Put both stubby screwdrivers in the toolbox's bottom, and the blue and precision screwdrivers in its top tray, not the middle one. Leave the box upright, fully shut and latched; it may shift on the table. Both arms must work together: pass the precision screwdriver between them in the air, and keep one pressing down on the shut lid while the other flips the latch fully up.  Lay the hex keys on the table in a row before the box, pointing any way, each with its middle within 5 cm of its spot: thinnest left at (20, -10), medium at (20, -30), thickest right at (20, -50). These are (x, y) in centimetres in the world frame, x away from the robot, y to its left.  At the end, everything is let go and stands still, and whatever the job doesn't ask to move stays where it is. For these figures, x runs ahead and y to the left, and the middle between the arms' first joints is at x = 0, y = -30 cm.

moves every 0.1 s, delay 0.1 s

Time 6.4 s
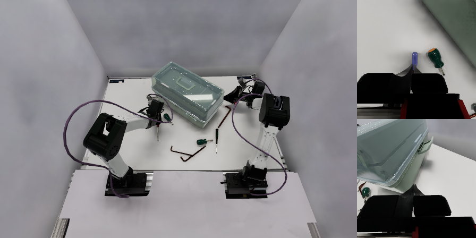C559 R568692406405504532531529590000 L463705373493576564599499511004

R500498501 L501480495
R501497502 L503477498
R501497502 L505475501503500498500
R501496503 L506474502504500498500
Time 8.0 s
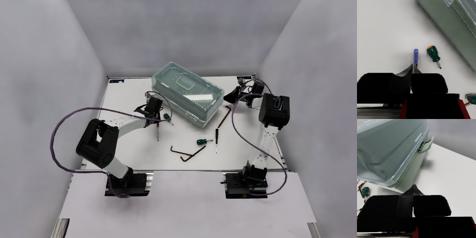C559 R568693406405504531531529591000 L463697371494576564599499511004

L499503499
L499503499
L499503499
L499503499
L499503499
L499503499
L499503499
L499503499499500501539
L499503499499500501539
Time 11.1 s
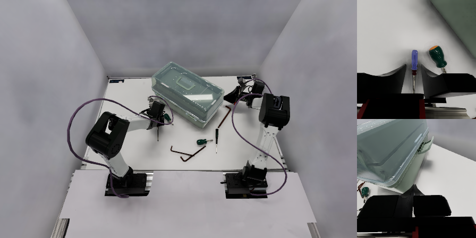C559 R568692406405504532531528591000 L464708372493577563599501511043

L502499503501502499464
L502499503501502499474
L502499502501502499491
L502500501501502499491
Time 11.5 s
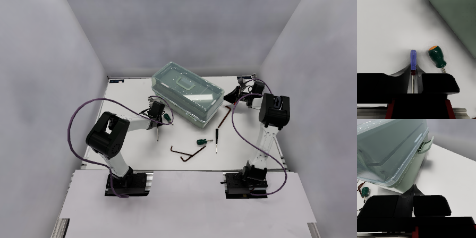C559 R568692406405504532531528591000 L464708372494577564600500510017

L501500501501501499491
L500493498
L500484496
L501471492
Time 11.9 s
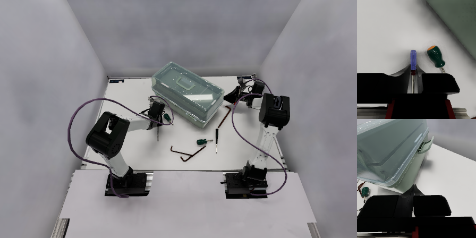C559 R568692406405504532531528591000 L465709372495577564600499508017

L500457489
L500460492
L502469496
L501483499
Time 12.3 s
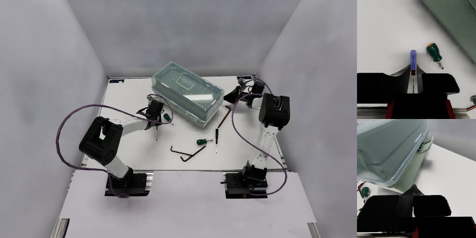C559 R568692406405504532531528591000 L464701370496576564600499507017

L499490498
L500490499
L501489501
L502488502
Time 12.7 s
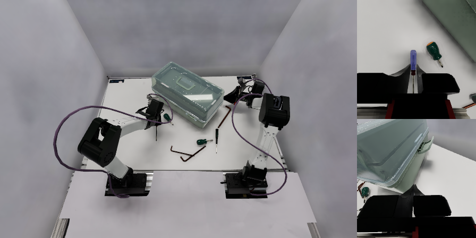C559 R568692406405504532531528591000 L464701369495578563600500507017

L502488504
L500491503
L499496502
hold
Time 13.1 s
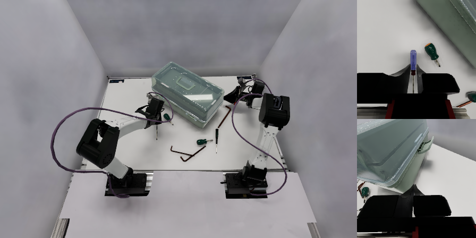C559 R568692406405504532531528591000 L465698370496577564600499508017

L499502500
hold
hold
hold
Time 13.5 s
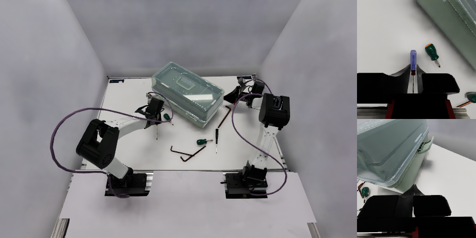C559 R568692406405504532531528591000 L465697370495576564600499509017

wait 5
L496493486499499500490
L493484472499497500490
L488487459499496501490
L483495450499495501490
L478510447497494502490
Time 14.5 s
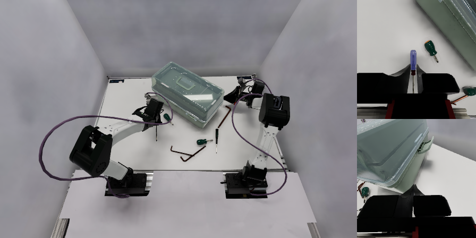C559 R568692406405504532531528591000 L465693366495575566600498510017

L480516459495494503490
L481521463495494502490
L483522464497494502490
L481527458497494502490
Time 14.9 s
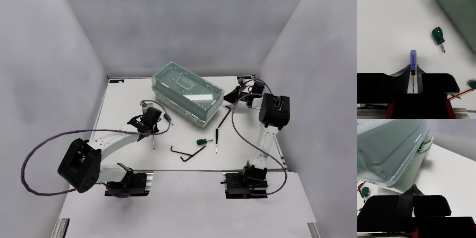C559 R568692406405504532531528591000 L460693354492576565599498514017

L484531466498494501490
L487533477499494501490
L490530488500495501490
L495525495501496500490
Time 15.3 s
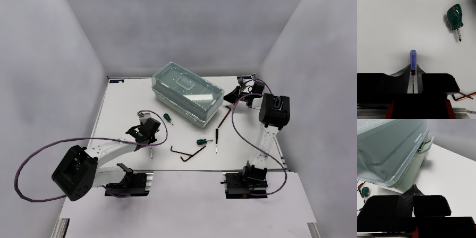C559 R568692406405504532531528591000 L456703342488578562598500518017

L498515500502497500490
L499509501
L498506500
L497506498
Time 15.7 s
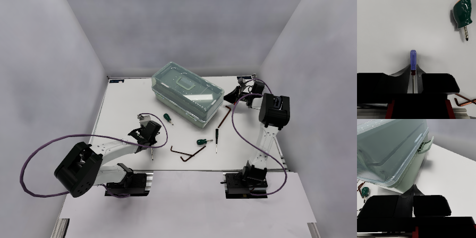C559 R568692406405504532531528591000 L456706342488577563598499520017

L496507497499499501517
L495507496499500501517
L496507496499500501515
L496505496
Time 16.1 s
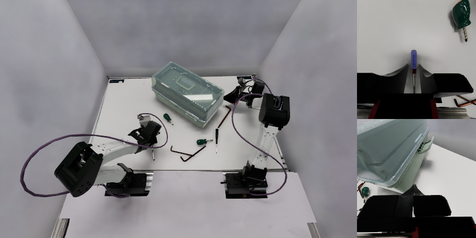C559 R568692406405504532531528591000 L456707342488576563598499521032

L498502498
hold
hold
L499495498
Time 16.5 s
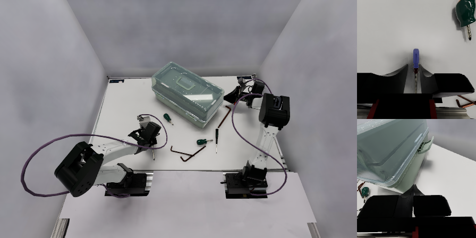C559 R568692406405504532531528591000 L455707342487577563598499521033

L500489497
L507479504501497499500
L514470513502493498500
L523466525504489496517
L526469532505486495517
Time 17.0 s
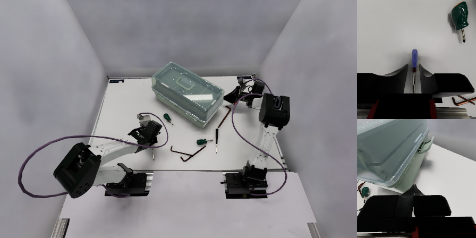C559 R568692406405504532531528591000 L457703344486576564597498523035

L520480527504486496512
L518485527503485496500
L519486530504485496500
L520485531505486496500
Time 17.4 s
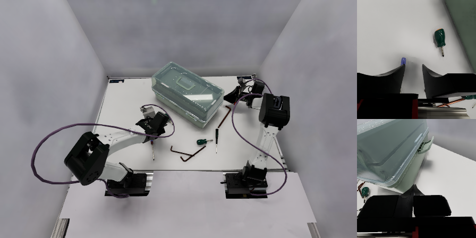C559 R568692406405504532531528591000 L465697353481574565593492535050

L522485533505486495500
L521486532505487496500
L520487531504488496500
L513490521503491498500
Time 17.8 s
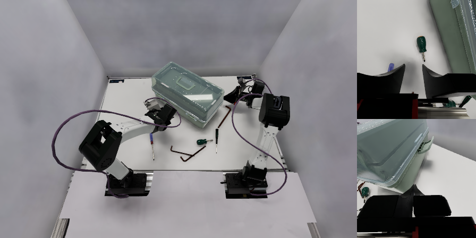C559 R568692406405504532531528591000 L472695364477571566588486546050

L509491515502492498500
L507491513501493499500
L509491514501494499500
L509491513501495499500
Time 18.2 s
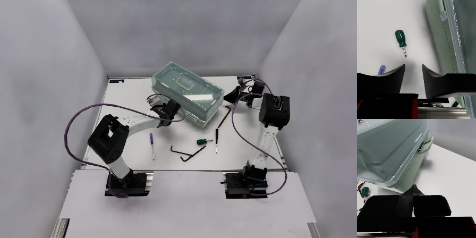C559 R568692406405504532531528591000 L475694369474570566584482552050

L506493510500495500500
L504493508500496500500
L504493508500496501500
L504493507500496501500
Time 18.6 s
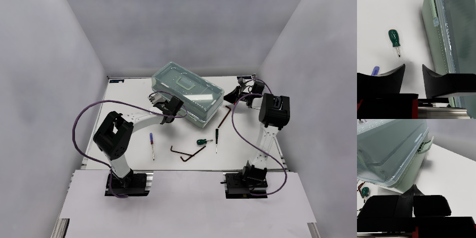C559 R568692406405504532531528591000 L478693374472570566581480555050

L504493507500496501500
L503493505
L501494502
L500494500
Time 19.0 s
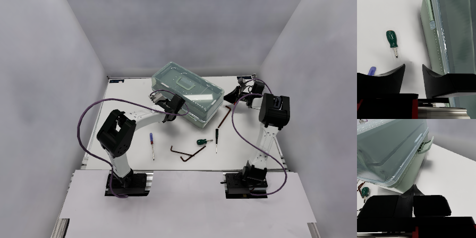C559 R568692406405504532531528591000 L479692376471570566579479557050

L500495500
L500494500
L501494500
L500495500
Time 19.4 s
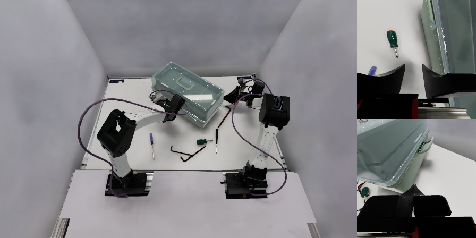C559 R568692406405504532531528591000 L479692376470570565579480558050

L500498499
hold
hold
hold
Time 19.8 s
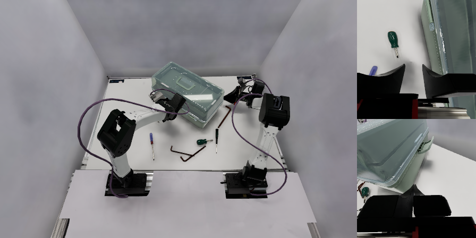C559 R568692406405504532531528591000 L479691376469569565579481558050

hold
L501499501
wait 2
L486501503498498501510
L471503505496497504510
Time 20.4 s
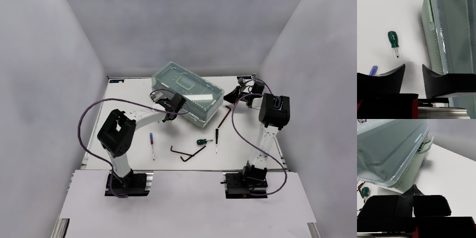C559 R568692406405504532531528591000 L479691376469570565579481558051

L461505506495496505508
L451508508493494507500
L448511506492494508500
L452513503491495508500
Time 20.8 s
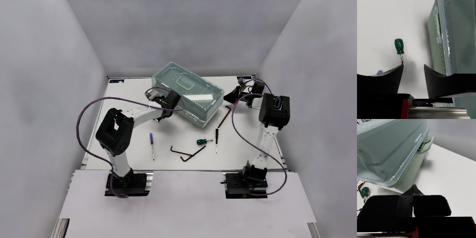C559 R568692406405504532531528591000 L470691379463570562576484563059

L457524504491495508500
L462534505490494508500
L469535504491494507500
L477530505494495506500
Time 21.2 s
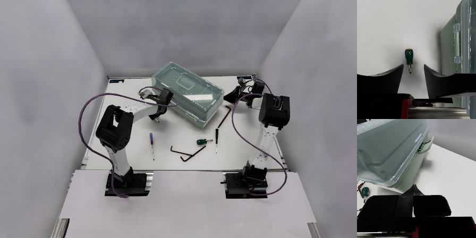C559 R568692406405504532531528591000 L458697381454571553571494570060

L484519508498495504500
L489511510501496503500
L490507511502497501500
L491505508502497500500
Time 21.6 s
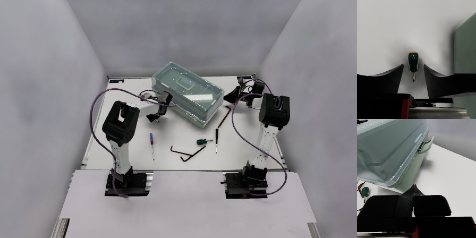C559 R568692406405504532531528591000 L455705382449572547569502572060

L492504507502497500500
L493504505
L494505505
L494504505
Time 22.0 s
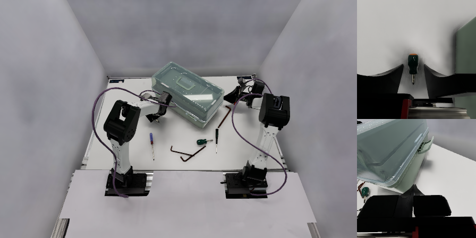C559 R568692406405504532531528591000 L454707382448572547568502573060

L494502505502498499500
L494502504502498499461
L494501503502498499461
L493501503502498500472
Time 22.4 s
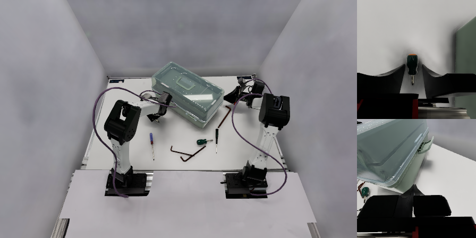C559 R568692406405504532531528591000 L454707383448571547568501573040

L493502502501498500491
L494502501501499500491
L495502500500499500491
L499495497
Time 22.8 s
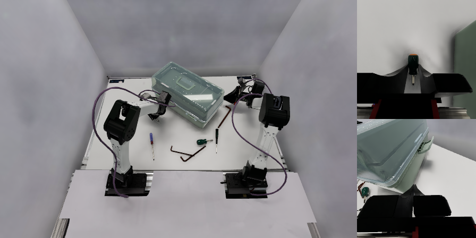C559 R568692406405504532531528591000 L453707384448571548567500574031

L502487494
L505473491
L508460488
L509460491
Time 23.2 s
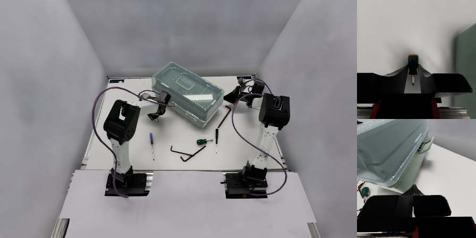C559 R568692406405504532531528591000 L452707383447571546566502575031

L509463496503501499490
L508473498503501499490
L506482497
L506484498
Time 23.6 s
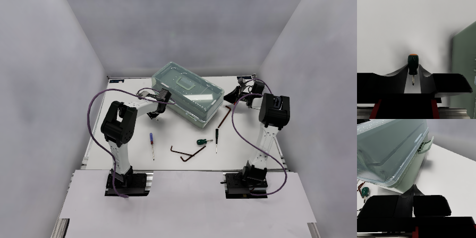C559 R568692406405504532531528591000 L453701382447571545566501575031

L506484499
L506484501
L505486502
L502492502
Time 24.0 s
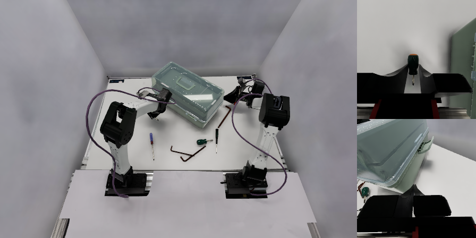C559 R568692406405504532531528591000 L454698381447571546566501575031

hold
L499503499
L499504499
L499503499
L499503499
L499503499
L499503499
L499503499
L499503499
L500503499
L495494486499504501490
L491486473499507501490
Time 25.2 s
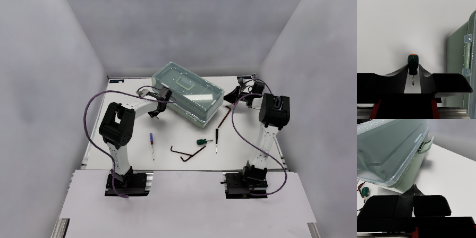C559 R568692406405504532531528591000 L454696382448571547567499575031

L484487462499511501490
L484487462501514499490
L485495464502515498490
L492502478500512498490
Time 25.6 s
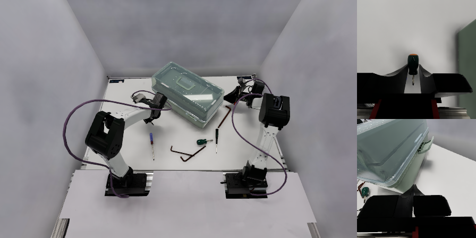C559 R568692406405504532531528591000 L448693369449570550571502570031

L493507480500513498490
L492510481500513498490
L485514471500514498490
L489508481500511497490
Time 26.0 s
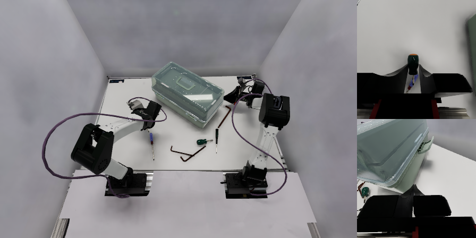C559 R568692406405504532531528591000 L443695359454570554578503562031

L491508484501512496490
L491511483501512497490
L486517474500514497490
L488521478500513498490
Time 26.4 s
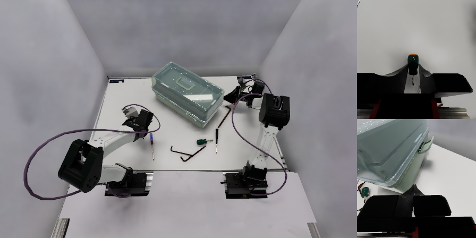C559 R568692406405504532531528591000 L437698350459570558583503556031

L494522487501513497490
L502522498501511497490
L505519503501509497490
L508509509503507497490
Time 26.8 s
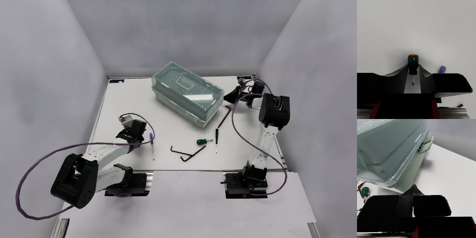C559 R568692406405504532531528591000 L433705343463572559587504549031

L508505510503505497490
L506504507502504497490
L505504505501503497490
L505504503500503498520
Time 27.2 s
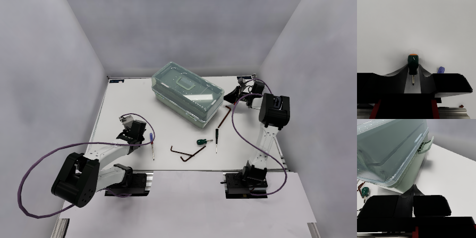C559 R568692406405504532531528591000 L433705344465570562588502548031

L504504503499503498520
L504504502499503498517
L503504500
L502503500
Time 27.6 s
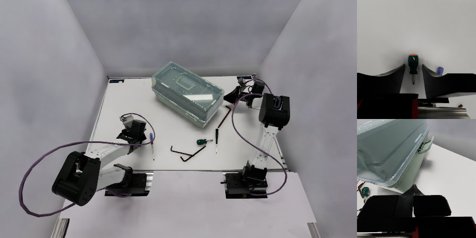C559 R568692406405504532531528591000 L434706345467570563589500546050

L501502499
hold
L500494498
L500488496
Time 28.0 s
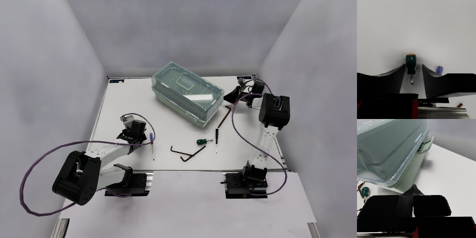C559 R568692406405504532531528591000 L435707345469571563590500545050

L503477498503505499500
L507466501506510498500
L512463510509516497500
L513467516510520498500
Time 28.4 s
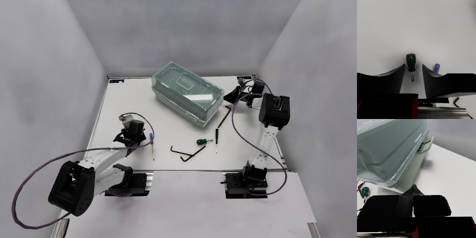C559 R568692406405504532531528591000 L436701345474568568592496540050

L515475524510523498500
L518477531512526497500
L521478538514527496500
L523480540516529496500
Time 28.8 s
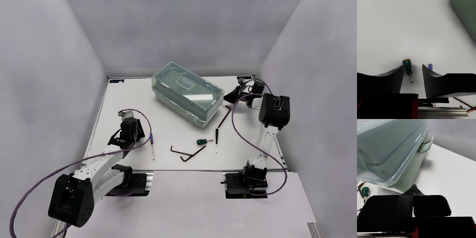C559 R568692406405504532531528591000 L438695350488563577597490523050

L526484541516529496500
L527483543518530496500
L527483544520530495460
L528481546521530495460
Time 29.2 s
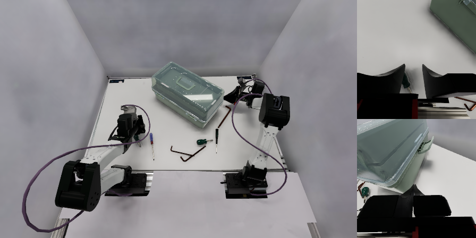C559 R568692406405504532531528591000 L442695360509557582599486499044

L528479547523530495461
L529475549524530495488
L529470554526530494495
L528465557527530494500
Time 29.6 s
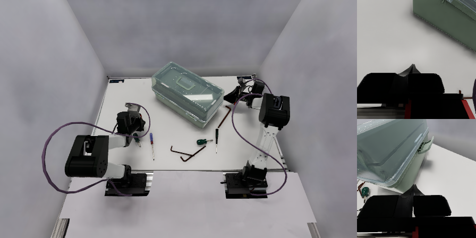C559 R568692406405504532531528591000 L447700369532549581595481475000

L528466556527530494500
L527469552526530495500
L526472547524529495500
L524474540522527496500
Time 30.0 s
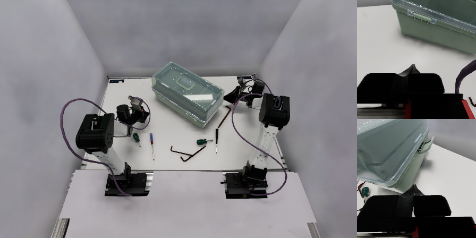C559 R568692406405504532531528591000 L453698385553533578584481450000

L521476533519523497500
L517478520515517498500
L514481516512514498500
L512484514510512498500
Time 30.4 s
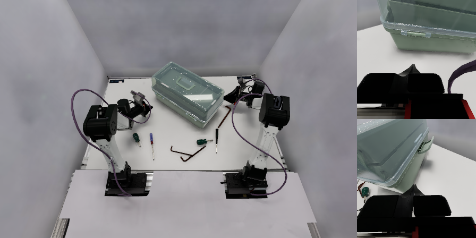C559 R568692406405504532531528591000 L457695393568521570573486433000

L510486517509511498500
L509487516508510499500
L508488514507509499500
L507488513507509499500
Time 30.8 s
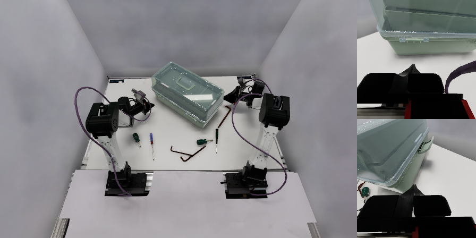C559 R568692406405504532531528591000 L460694397574516566567489427000

L507490512506508499500
L506491512506508499500
L505490509505506499500
L504490507505505499500
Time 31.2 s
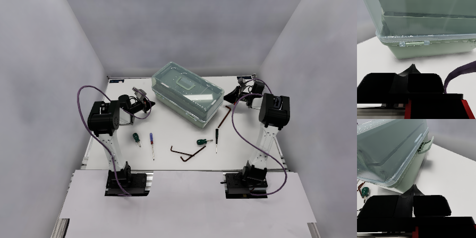C559 R568692406405504532531528591000 L461694399577514562564491423000

L503490505504504499500
L503491505503503499500
L502491505503503499500
L502491505503502500500
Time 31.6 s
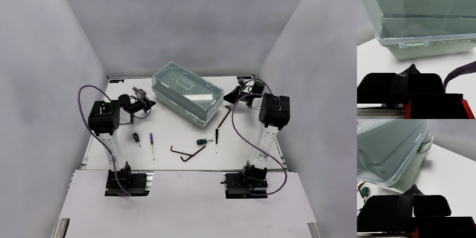C559 R568692406405504532531528591000 L461694400579513561562492422000

L502492504502502500500
L501496502
L501498500
hold
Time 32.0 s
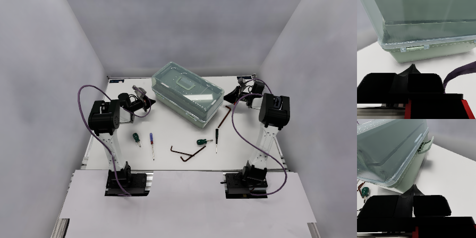C559 R568692406405504532531528591000 L462692401580511559560494420000

hold
hold
R489500493 L505500512
R478500486 L510500524
R474499483 L512500529
